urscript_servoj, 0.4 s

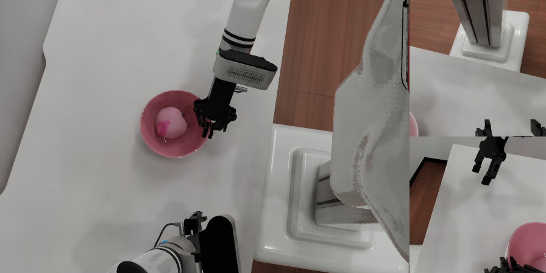R joints 48 79 5 93 -131 1 -8, 268 -24 84, 16 67 -73, 98 -1 20, 5. L joints -54 -72 -25 -82 76 -61 128, 244 187 100, -23 -21 -95, -27 95 -15, 61. Camera 244 168 792, 4 -25 -97, -99 -16 0
servoj([0.8375, 1.3854, 0.0832, 1.6218, -2.2867, 0.0092, -0.1410]) # right
rq_move(234) # right
servoj([-0.9431, -1.2532, -0.4405, -1.4259, 1.3245, -1.0624, 2.2278]) # left
rq_move(2) # left

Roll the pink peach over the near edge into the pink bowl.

servoj([0.8345, 1.4587, 0.2079, 1.5363, -2.2600, 0.1095, -0.1025]) # right
rq_move(255) # right
rq_move(0) # left
